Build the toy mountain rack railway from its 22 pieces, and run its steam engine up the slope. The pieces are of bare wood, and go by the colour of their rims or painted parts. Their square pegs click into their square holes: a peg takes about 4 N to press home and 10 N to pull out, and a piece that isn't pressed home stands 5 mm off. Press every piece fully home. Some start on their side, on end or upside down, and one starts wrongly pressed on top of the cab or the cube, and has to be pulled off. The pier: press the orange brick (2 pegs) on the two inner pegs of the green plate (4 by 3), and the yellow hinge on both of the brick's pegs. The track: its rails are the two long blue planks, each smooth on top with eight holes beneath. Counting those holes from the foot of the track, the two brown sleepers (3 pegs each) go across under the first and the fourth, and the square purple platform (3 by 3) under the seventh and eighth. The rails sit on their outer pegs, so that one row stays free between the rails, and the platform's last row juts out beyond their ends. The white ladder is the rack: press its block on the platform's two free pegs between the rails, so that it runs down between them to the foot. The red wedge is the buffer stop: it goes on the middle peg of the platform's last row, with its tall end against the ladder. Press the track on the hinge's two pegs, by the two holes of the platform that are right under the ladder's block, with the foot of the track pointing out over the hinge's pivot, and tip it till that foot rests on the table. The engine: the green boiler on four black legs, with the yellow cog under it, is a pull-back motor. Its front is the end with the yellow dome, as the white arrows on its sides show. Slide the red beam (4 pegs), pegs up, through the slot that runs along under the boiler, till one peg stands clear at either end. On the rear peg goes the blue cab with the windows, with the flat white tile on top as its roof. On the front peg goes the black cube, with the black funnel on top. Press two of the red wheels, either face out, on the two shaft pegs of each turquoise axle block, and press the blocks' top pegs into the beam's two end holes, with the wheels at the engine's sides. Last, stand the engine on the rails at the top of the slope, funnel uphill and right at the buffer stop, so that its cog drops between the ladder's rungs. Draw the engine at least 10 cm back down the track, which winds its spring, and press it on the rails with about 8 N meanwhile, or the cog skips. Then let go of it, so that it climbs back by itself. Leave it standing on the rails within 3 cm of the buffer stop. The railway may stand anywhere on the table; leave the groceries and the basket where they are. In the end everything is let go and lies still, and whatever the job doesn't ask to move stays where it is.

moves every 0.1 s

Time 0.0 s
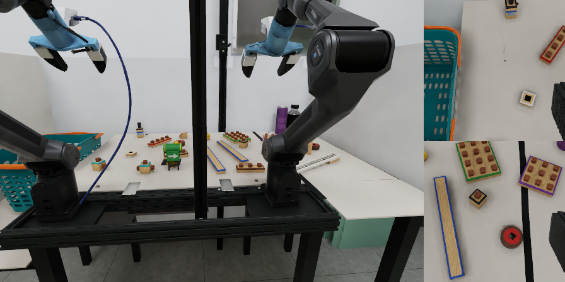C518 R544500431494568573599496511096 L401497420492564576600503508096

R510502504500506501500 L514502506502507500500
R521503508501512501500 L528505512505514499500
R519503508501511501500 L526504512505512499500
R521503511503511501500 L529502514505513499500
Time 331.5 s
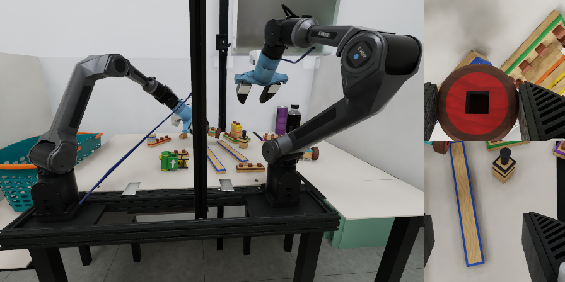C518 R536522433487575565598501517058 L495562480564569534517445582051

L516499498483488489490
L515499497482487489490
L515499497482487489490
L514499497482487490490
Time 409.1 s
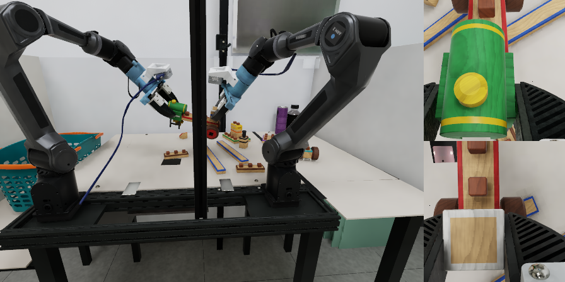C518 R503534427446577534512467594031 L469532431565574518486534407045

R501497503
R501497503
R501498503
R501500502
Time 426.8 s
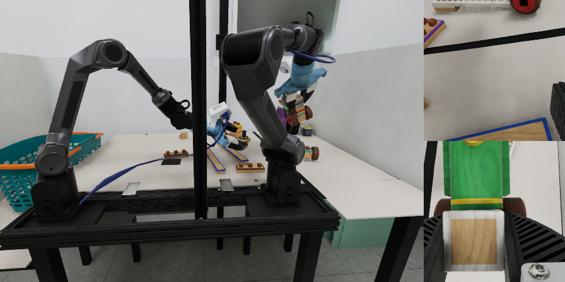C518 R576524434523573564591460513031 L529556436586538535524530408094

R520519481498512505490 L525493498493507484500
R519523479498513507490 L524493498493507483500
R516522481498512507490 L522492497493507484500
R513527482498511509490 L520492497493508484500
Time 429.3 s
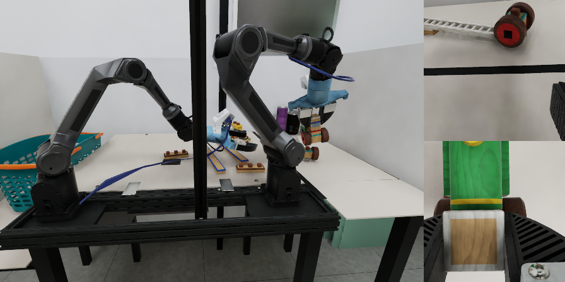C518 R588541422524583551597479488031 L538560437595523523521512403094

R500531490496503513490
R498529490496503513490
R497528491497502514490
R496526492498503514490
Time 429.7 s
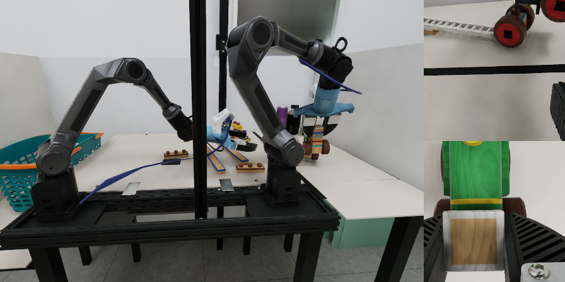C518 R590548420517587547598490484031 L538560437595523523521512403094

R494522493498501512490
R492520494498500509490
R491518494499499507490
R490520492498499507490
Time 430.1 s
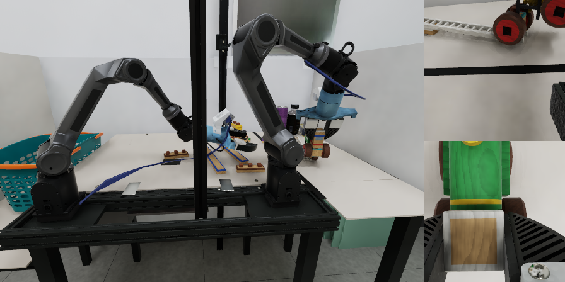C518 R591551419513587548598495482031 L538560437595523523521512403094

R490521491498499507490
R490522491497500508490
R489524490497500508490
R488524489496499508490
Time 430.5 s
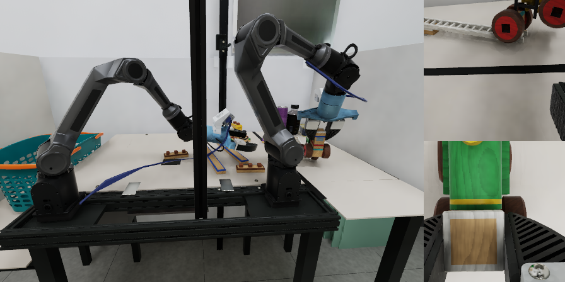C518 R592551420513586550598497480031 L538560437595523523521512403094

R487523489496499507490
R487522489495499507490
R487522490495499507490
R486521490495499507490
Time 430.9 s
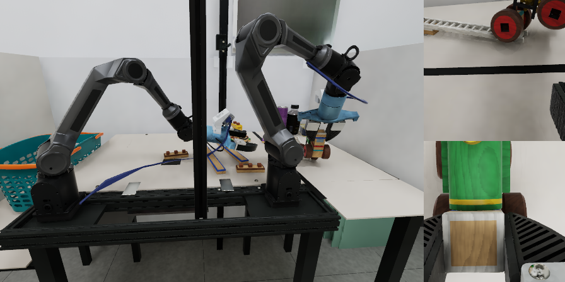C518 R592553419512586550598497480031 L538560437595523523521512403094

R486520490495498507490
R488516492496498506490
R491509495498498504490
R493505498499498503490
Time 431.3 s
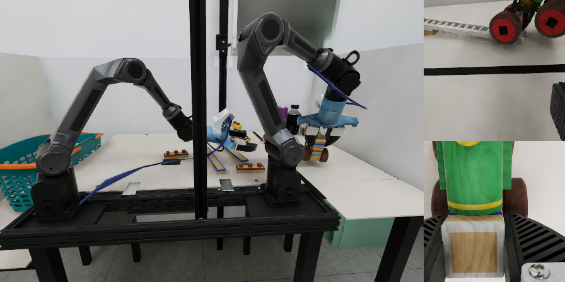C518 R591556417510588547598500479031 L538560437595523523521512403094

R493503499
R494501500
R495500501
R496499502
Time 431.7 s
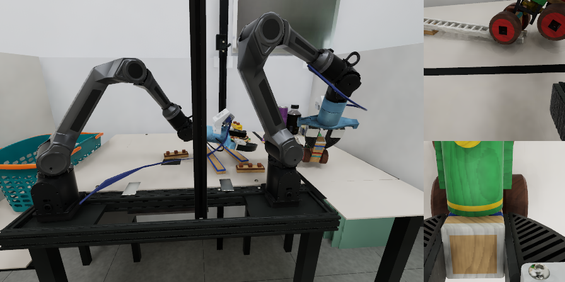C518 R591557416509589545598500480031 L538560437595523523521512403094

R496498502
R497498502
R497499502
R499498502
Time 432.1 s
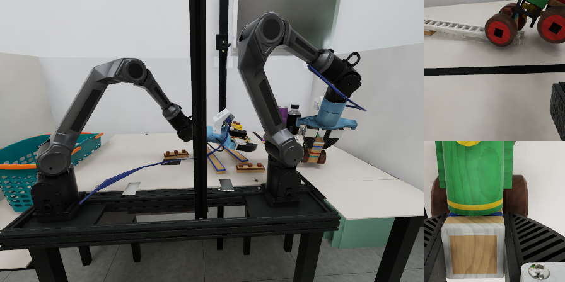C518 R588559416505589545598504482031 L538560437595523523521512403094

R502498502
R508495502501502496490
R512493502501503495490
R512494502501503495490
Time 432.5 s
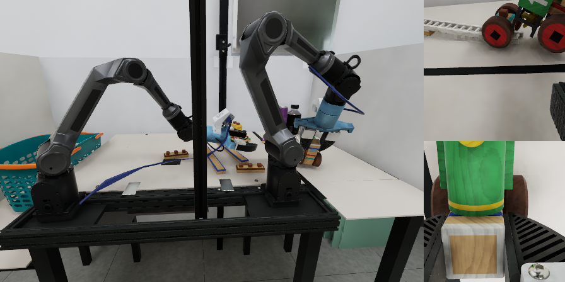C518 R586560416501589545598507483031 L538560437595523523521512403094

R505479500502503492490
R499464497503503488490
R497450495503503485490
R496445492502503484490
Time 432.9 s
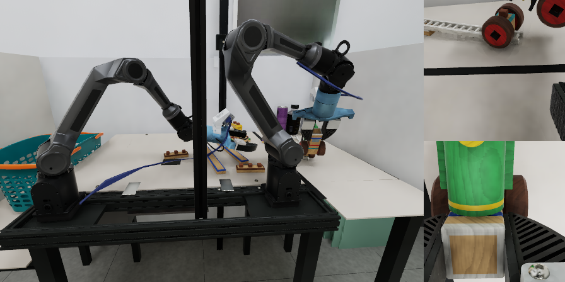C518 R587550416513587547598495481031 L538560437595523523521512403094

R498462493501503490490
R500481495500503495490
R501494497500503499490
R502498497
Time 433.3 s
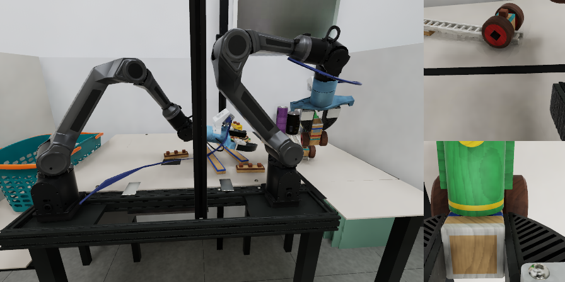C518 R586542415521585548597488480031 L538560437595523523521512403094

R502497498
R502497498
R502497499
R502498499
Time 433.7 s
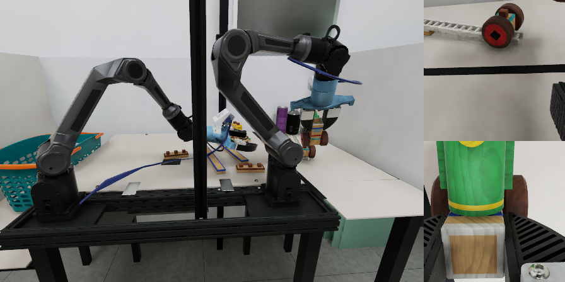C518 R586541414521585548597488479031 L538560437595523523521512403094

hold
hold
hold
hold
R501506503494500504490
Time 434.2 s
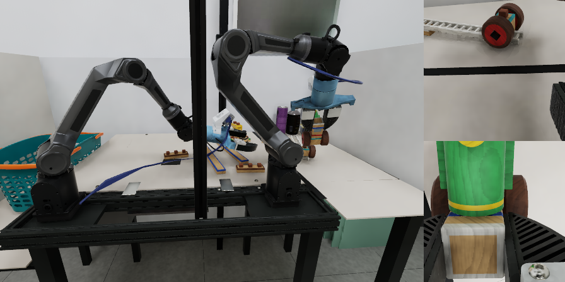C518 R586541414522586547597487478031 L538560437595523523521512403094

R502513507488500508490
R503517508484500509490
R506520506482501509490
R507520505481501509490
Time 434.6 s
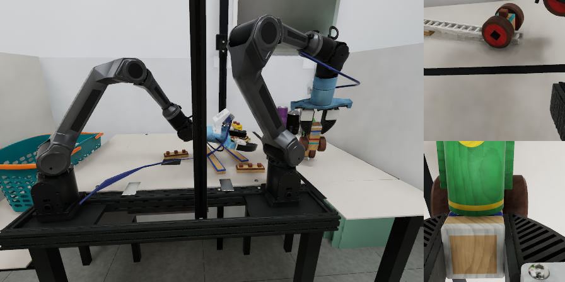C518 R586546416511594531598495481031 L538560437595523523521512403094

R506520505480501509490
R504520504485500507490
R501519503490500506490
R499518502494499505490
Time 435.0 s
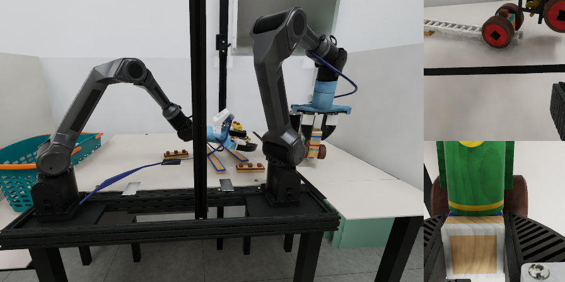C518 R588551417504599517598500480031 L538560437595523523521512403094

R499515502496499504490
R500513503498499502490
R501512503
R501513503
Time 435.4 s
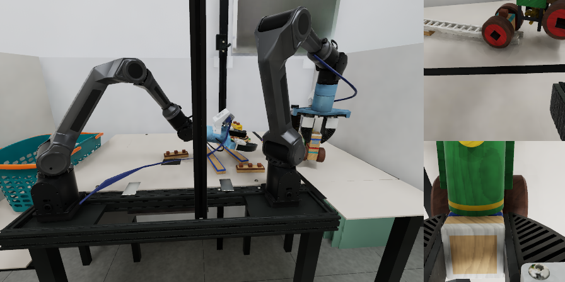C518 R588554418501599514598502480031 L538560437595523523521512403094

R499515502
R497514501
R497511500
R497508500
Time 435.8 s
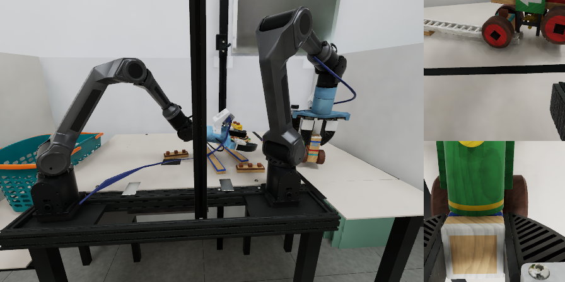C518 R589556418501599514598501480031 L538560437595523523521512403094

R497507500
R497507500
R497507499
R498506499
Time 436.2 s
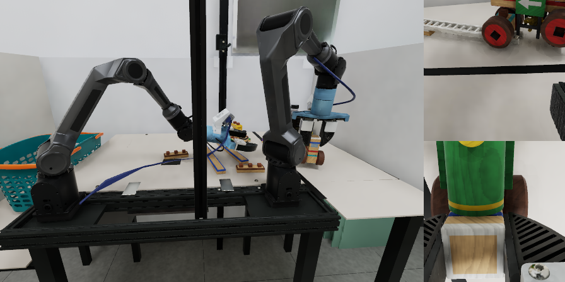C518 R588557418501599514598502481031 L538560437595523523521512403094

R498504500
R499502500
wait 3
R501500500
R502500500
R502500501
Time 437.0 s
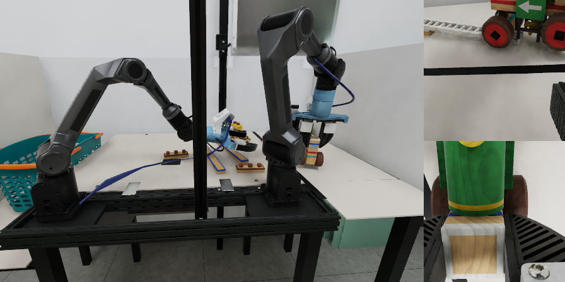C518 R588558418500599513598503481031 L538560437595523523521512403094

R501500502
R500500503
R500500503
R500500502
